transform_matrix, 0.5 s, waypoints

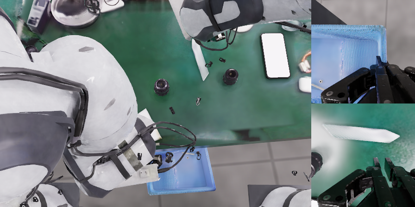R 504 -135 70, 2 -5 -100, 94 35 0, 15. L 104 45 -57, -34 -27 -90, -17 96 -22, 3. Camera 4 -6 863, 34 3 -94, 1 -100 -3
right matrix: -0.349 0.937 0.016 0.504 0.936 0.349 -0.047 -0.135 -0.050 -0.001 -0.999 0.070; gripper: 0.015
left matrix: -0.927 -0.169 -0.336 0.104 -0.078 0.960 -0.267 0.045 0.367 -0.222 -0.903 -0.057; gripper: 0.003

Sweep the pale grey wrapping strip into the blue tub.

right matrix: -0.350 0.937 0.020 0.504 0.935 0.351 -0.048 -0.134 -0.052 0.002 -0.999 0.029; gripper: 0.069
left matrix: -0.927 -0.168 -0.335 0.106 -0.077 0.961 -0.266 0.027 0.367 -0.221 -0.904 -0.057; gripper: 0.000
